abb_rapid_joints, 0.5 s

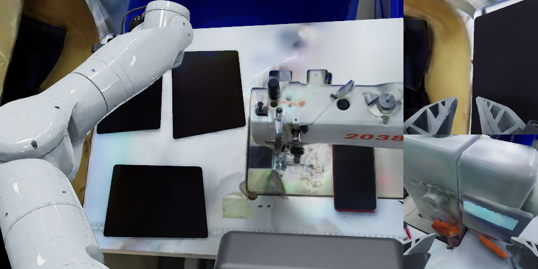R joints -131 -75 150 -123 9 28 71, 259 -403 168, 75 32 -58, 40 -92 2, 79. L joints 16 -53 10 -61 -121 48 75, 544 417 79, 20 67 -72, 9 -74 -66, 20. Camera 3 -1 941, 40 21 -89, 10 -98 -19
T_ROB_R: MoveAbsJ [-130.6,-74.6,150.2,-123.2,9.5,28.1,71.0], vmax, fine, tool0;
T_ROB_R: g_MoveTo 78.8;
T_ROB_L: MoveAbsJ [15.6,-53.1,9.6,-61.2,-120.6,48.2,75.2], vmax, fine, tool0;
T_ROB_L: g_MoveTo 20.2;

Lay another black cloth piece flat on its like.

T_ROB_L: MoveAbsJ [8.8,-51.1,18.9,-70.3,-123.8,43.8,73.1], vmax, fine, tool0;
T_ROB_L: g_MoveTo 20.4;
